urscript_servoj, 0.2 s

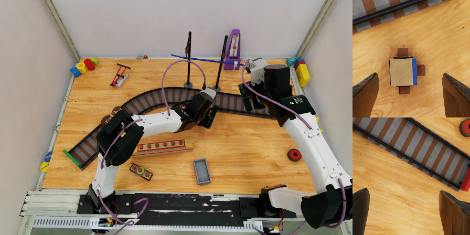R joints 14 70 72 -41 5 -14, 334 -247 247, 77 11 -63, 32 -92 23, 71. L joints -51 117 80 -6 -16 -15, 361 -73 62, 66 -36 -66, -47 -88 1, 66. Camera -178 10 953, 51 3 -86, 2 -100 -2
servoj([0.2448, 1.2191, 1.2559, -0.7201, 0.0896, -0.2356]) # right
rq_move(46) # right
servoj([-0.8908, 2.0421, 1.3903, -0.1078, -0.2860, -0.2656]) # left
rq_move(61) # left

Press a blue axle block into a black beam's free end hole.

servoj([-0.8914, 2.0482, 1.3848, -0.0838, -0.3028, -0.2657]) # left
rq_move(58) # left
